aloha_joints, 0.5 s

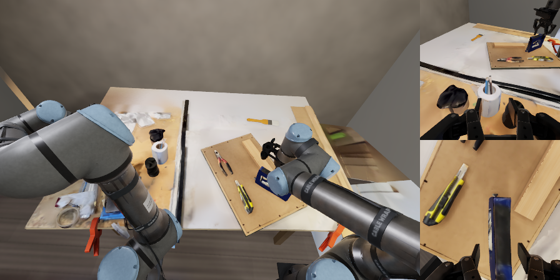R joints -59 -80 -131 -58 87 -26, 393 -240 127, 4 -3 -100, 83 -55 5, 61. L joints -38 -106 -96 -110 46 -224, 516 445 229, 25 -80 -54, -94 -34 8, 46. Camera -86 56 899, 66 1 -75, 5 -100 3
[-0.667, -1.844, -1.670, -1.912, 0.807, -3.906, 0.52, -1.036, -1.402, -2.279, -1.012, 1.525, -0.457, 0.70]

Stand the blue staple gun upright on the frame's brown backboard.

[-0.667, -1.844, -1.670, -1.912, 0.807, -3.906, 0.52, -1.037, -1.352, -2.210, -1.130, 1.525, -0.458, 0.69]
